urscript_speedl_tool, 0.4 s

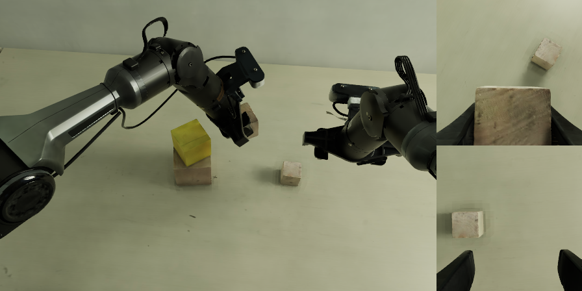R 230 552 346, 5 96 28, 99 0 -15, 71. L 43 526 404, 47 86 18, 37 -1 -93, 49. Camera 702, 0 83 55, 100 0 0

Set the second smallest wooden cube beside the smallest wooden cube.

speedl(in_tool([0.003, 0.089, -0.072, -0.01, 0.35, 0.04]), a=5) # right
rq_move(72) # right
speedl(in_tool([0.007, 0.031, 0.095, -0.19, -0.05, 0.29]), a=5) # left
rq_move(239) # left
